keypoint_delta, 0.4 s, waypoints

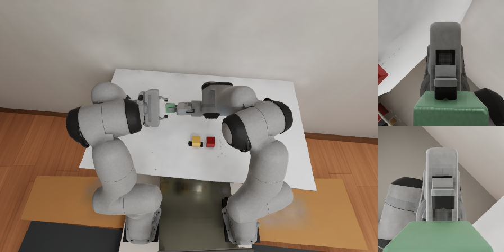R -88 892 614, -100 0 1, 0 71 71, 47. L -115 894 615, 100 2 -1, 3 -70 71, 77. Camera 1067, 1 87 49, 100 -1 0

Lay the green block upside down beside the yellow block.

R517471499505577476517557477 L441501499499491505502497498
